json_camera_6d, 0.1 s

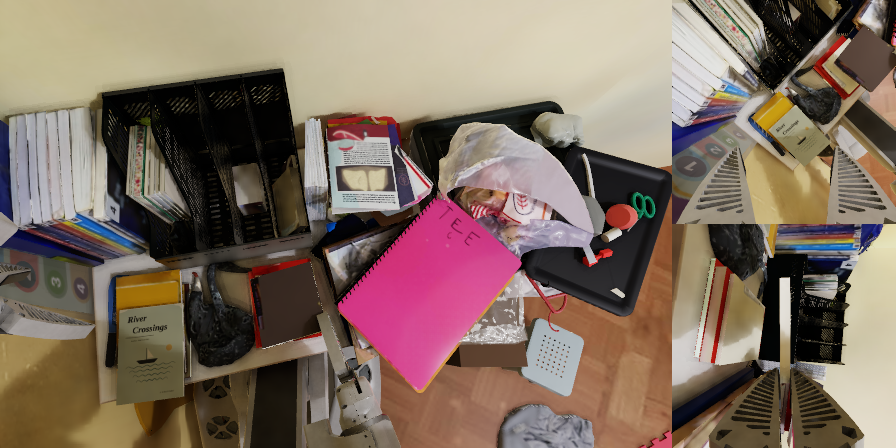R -20 182 692, -35 -82 45, -12 -44 -89, 13. L -388 106 508, 3 28 96, 81 55 -19, 119. Camera 832, 3 -30 -95
{"right": {"position": [-0.020, 0.182, 0.692], "rotation": [-0.927, 0.370, -0.057, -0.119, -0.437, -0.892], "gripper": 0.013}, "left": {"position": [-0.388, 0.106, 0.508], "rotation": [0.582, -0.786, 0.210, 0.813, 0.552, -0.187], "gripper": 0.119}}

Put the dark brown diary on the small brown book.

{"right": {"position": [-0.025, 0.167, 0.673], "rotation": [-0.909, 0.415, 0.039, -0.203, -0.359, -0.911], "gripper": 0.000}, "left": {"position": [-0.388, 0.106, 0.508], "rotation": [0.582, -0.786, 0.210, 0.813, 0.552, -0.187], "gripper": 0.119}}
